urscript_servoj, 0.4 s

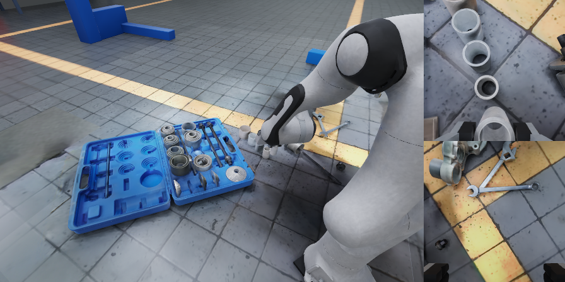R joints -1 -39 0 -158 1 119 45, 329 -306 312, -1 1 -100, -1 -100 -1, 78. L joints -11 11 -6 -150 5 172 42, 448 153 111, 19 -7 -98, -33 -94 0, 31. Camera -43 746 759, 66 -36 -66, -48 -88 0
servoj([-0.0099, -0.6749, 0.0041, -2.7584, 0.0147, 2.0786, 0.7771]) # right
rq_move(0) # right
servoj([-0.1990, 0.1935, -0.1077, -2.6155, 0.0832, 3.0096, 0.7335]) # left
rq_move(153) # left

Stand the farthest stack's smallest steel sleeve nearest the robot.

servoj([-0.2728, 0.2987, -0.0343, -2.6114, 0.1351, 3.1159, 0.6729]) # left
rq_move(175) # left
